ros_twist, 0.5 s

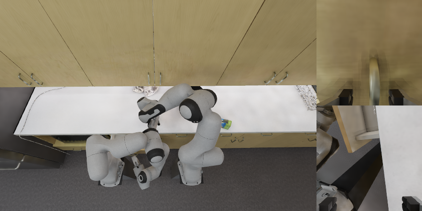R 260 -54 89, -49 -43 -76, 87 -18 -45, 77. L 93 160 -113, 91 42 0, 0 0 -100, 40. Camera -160 -46 1230, 48 -1 -88, -1 -100 1

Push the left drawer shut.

right_twist: {linear: {x: 0.019, y: -0.109, z: 0.017}, angular: {x: 0.11, y: 0.00, z: -0.08}}
right_gripper: {position: 0.078}
left_twist: {linear: {x: 0.015, y: 0.000, z: 0.000}, angular: {x: 0.00, y: 0.00, z: 0.00}}
left_gripper: {position: 0.040}
